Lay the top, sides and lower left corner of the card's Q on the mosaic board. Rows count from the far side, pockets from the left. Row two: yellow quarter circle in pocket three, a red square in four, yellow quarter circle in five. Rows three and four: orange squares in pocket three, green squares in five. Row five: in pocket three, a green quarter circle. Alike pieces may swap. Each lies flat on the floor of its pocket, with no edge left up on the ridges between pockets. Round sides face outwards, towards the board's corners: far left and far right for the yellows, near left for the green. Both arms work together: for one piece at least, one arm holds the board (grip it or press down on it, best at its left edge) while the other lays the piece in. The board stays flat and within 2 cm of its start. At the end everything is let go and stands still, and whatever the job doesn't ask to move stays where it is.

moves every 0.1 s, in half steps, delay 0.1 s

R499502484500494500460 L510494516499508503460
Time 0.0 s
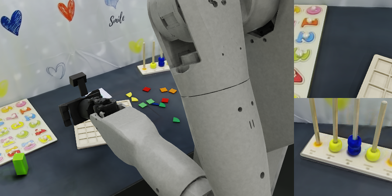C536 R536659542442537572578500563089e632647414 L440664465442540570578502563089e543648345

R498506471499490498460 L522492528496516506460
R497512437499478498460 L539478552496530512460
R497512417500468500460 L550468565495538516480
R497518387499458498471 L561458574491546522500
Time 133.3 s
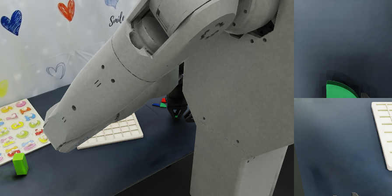C536 R527669453409533475474501597010e680624446 L524692487502600499497499400023e454636402

L421468498501538504500
L406488490499536504500e427440485
L409498487499536503500e428438482
L405494488499536503500
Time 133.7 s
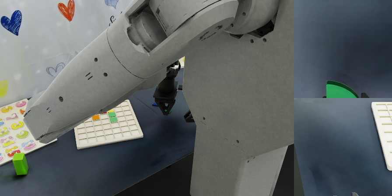C536 R527669453409533475474501597010e680624446 L513689486502600498472499404023e446629401

L404490493501536504500
L409492489499536503500
L411494488499536503500
L413496486499538503500
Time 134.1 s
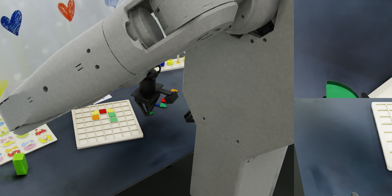C536 R527669453409533475474501597010e680624446 L495688484501600498444499417023e435618396

L409494487499538503500e455444475
L407494488499536503500e459446474
L404490491499534503500
L408492490499536503500
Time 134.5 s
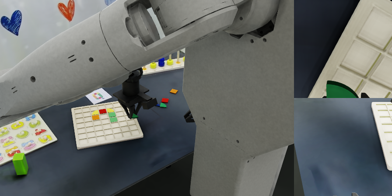C536 R527669453409533475474501597010e680624446 L483688481502600496425499434023e429611391

L408492490499536504500
L411494488499534503500
L438496492499520503500
L443498494501516504500
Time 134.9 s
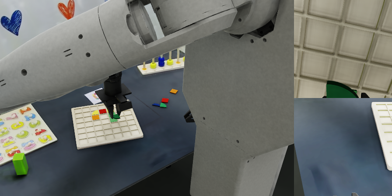C536 R527669453409533475474501597010e680624446 L469687479501600496411498454023e424604387

L451500492501520502500
L452500489498520501500
L455498492499514503500
L462504494501506504500
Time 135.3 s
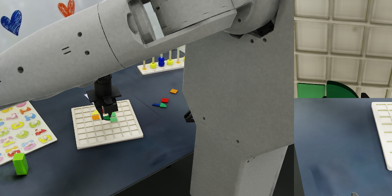C536 R527669453409533475474501597010e680624446 L462687478500600496406499467023e422601384

L475510494501504502500
L478512493
L480512492
L485508494e494488500
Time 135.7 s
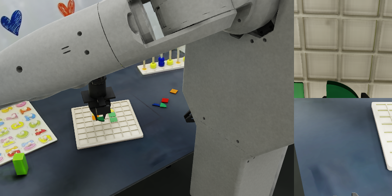C536 R527669453409533475474501597010e680624446 L458688478499600497405498470023e422600383

L487510492e494488502
L487512494
L480506505
L482502504
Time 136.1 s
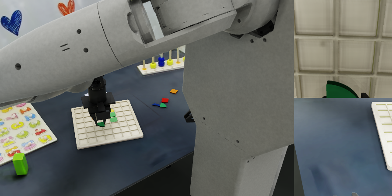C536 R527669453409533475474501597010e680624446 L458692475500600495404498471023e422599383

L489500499
L494498500
L494498500
L494498500
L494498500
L494498500
L496500499
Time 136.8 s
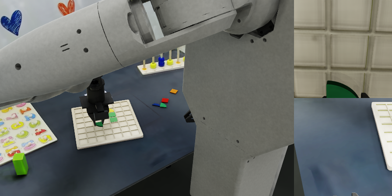C536 R527669453409533475474501597010e680624446 L456692476499600495405498470023e422599383

hold
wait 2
L500504500500498500500
L502510499501494502500
L503514497
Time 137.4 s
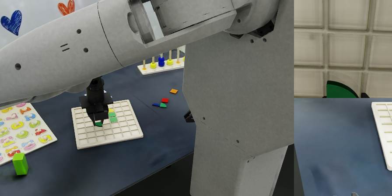C536 R527669453409533475474501597010e680624446 L456692476499600496405497468023e422599383

L507516496
L506512498
L505508496
L506504498
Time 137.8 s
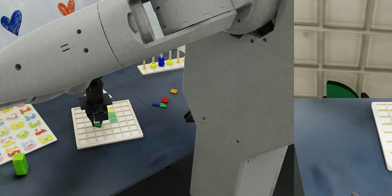C536 R527669453409533475474501597010e680624446 L455693476498600496406497467023e422600383

L506504500
L506504500
L506504500
L506504500
L504502499
hold
